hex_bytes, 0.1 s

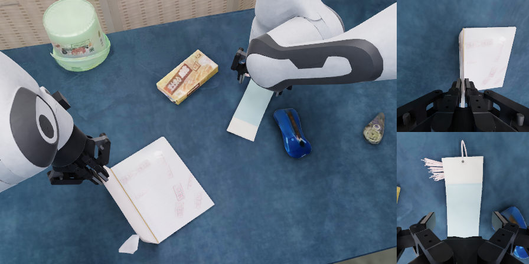R 148 800 539, -1 100 0, 92 0 -40, 85. L -191 713 274, 30 95 -9, 80 -20 57, 6. Camera 859, 0 89 46, 100 0 0

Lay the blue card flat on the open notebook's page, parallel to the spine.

8087F78868087F87FF0007FF7A580278A805821818
